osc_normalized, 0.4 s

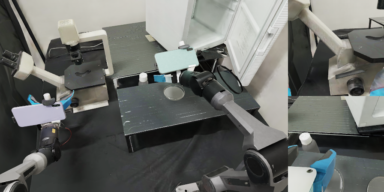R 439 -247 215, 81 -2 -58, -3 -100 0, 72. L 531 238 185, 100 -7 -6, -7 -100 -6, 136. Camera -115 31 776, 63 -20 -75, -31 -95 -1

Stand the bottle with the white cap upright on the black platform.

[0.111, 0.194, -0.023, -0.001, -0.003, 0.077, 0.14, 0.000, 0.000, 0.000, 0.000, 0.000, 0.000, -1.00]
